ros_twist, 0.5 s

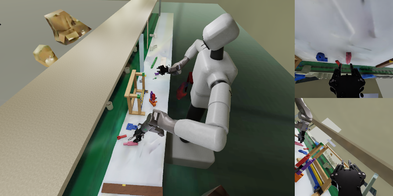R 358 -201 251, 67 62 40, 24 -69 68, 19. L 454 366 59, 49 8 -87, -21 98 -3, 36. Camera 303 798 906, 10 -70 -71, -99 -15 0

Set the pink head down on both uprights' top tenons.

right_twist: {linear: {x: 0.000, y: 0.000, z: 0.000}, angular: {x: 0.00, y: 0.00, z: 0.00}}
right_gripper: {position: 0.020}
left_twist: {linear: {x: 0.013, y: 0.022, z: -0.003}, angular: {x: 0.05, y: 0.02, z: -0.02}}
left_gripper: {position: 0.036}
